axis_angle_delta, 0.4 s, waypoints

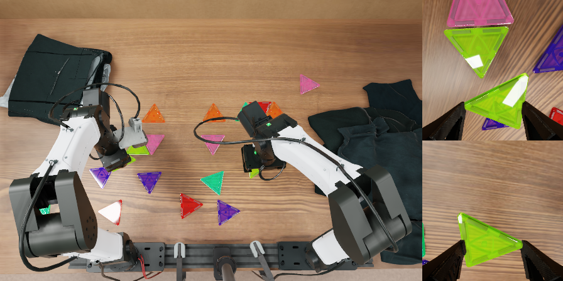R 242 -112 51, -2 -1 -100, 9 -100 1, 62. L 269 286 53, -3 0 -100, -88 -47 3, 62. Camera 26 28 899, 32 0 -95, -1 -100 0

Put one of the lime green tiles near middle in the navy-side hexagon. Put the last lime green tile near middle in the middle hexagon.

right position: 2.2 -0.8 0.8; rotation: 0.02 -0.08 -1.00 9.7; gripper: 5.6
left position: 1.9 -7.2 0.2; rotation: -0.04 -0.12 -0.99 7.4; gripper: 5.6
